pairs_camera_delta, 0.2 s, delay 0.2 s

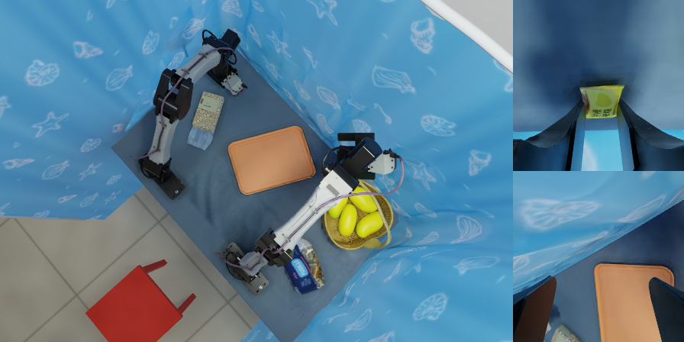R 284 -67 1100, 45 -37 81, 14 93 35, 86. L -158 -383 1417, -2 17 99, -70 70 -13, 28. Camera 1356, 0 -15 -99

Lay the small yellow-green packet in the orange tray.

R: position x=+0 y=+0 z=+0 grip=+1 | L: position x=+0 y=-3 z=-21 rotation rx=+0.1 ry=+0.1 rz=+0.0 grip=-14
